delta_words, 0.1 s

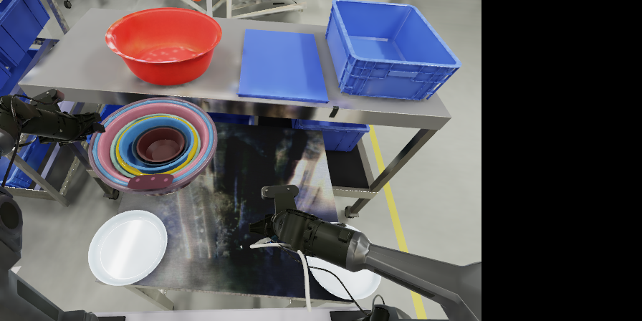R 128 596 248, 6 90 43, -99 9 -5, 27. L -392 528 475, 18 81 56, -92 34 -20, 47. Camera 701, 4 80 60, 100 -4 0

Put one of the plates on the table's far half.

R right 60 down 41 near 51 tipnear 6 cw 3 tipright 14 close 1 L right 0 tipaway 0 open 1
